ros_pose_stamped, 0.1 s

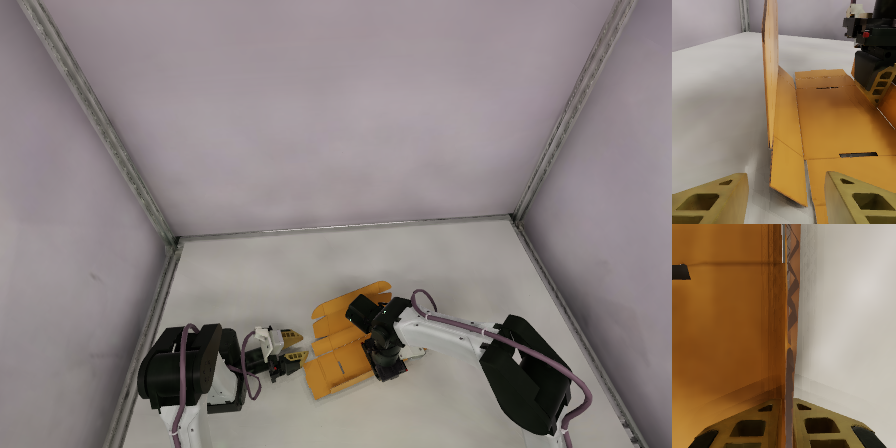R 267 -36 25, -4 7 -100, -95 -33 2, 1. L 329 149 51, 29 -95 -10, -95 -30 5, 35. Camera -41 63 884, 68 -2 -73, -7 -100 -3
right_pose: {position: {x: 0.2665, y: -0.0358, z: 0.0254}, orientation: {x: -0.813, y: 0.580, z: 0.035, w: 0.015}}
right_gripper: {position: 0.0014}
left_pose: {position: {x: 0.3292, y: 0.1494, z: 0.0512}, orientation: {x: 0.608, y: -0.427, z: 0.530, w: 0.410}}
left_gripper: {position: 0.0351}

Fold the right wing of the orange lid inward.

right_pose: {position: {x: 0.2660, y: -0.0367, z: 0.0232}, orientation: {x: -0.814, y: 0.580, z: 0.035, w: 0.015}}
right_gripper: {position: 0.0000}
left_pose: {position: {x: 0.3387, y: 0.1502, z: 0.0581}, orientation: {x: 0.601, y: -0.429, z: 0.545, w: 0.398}}
left_gripper: {position: 0.0341}
